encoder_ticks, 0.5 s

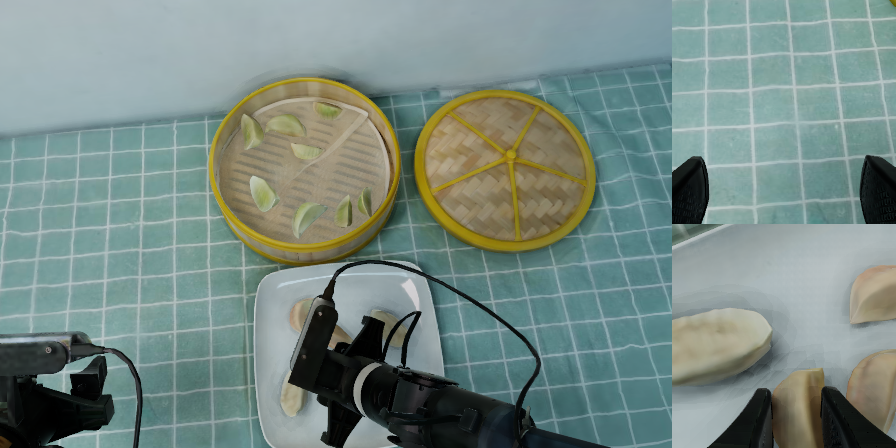R joints 51 102 -49 -20 12 7, 243 4 42, 33 34 -88, 87 -48 14, 20. L joints -1 58 -34 -12 33 12, 264 268 173, 60 -7 -79, -11 -99 0, 64. Camera 149 8 773, 36 -5 -93, -14 -99 0
2626,3212,1495,1826,2184,2127,20,2038,2708,1656,1916,2421,2186,64

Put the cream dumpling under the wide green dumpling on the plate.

2634,3231,1510,1732,2167,2217,17,2038,2708,1656,1916,2421,2186,64
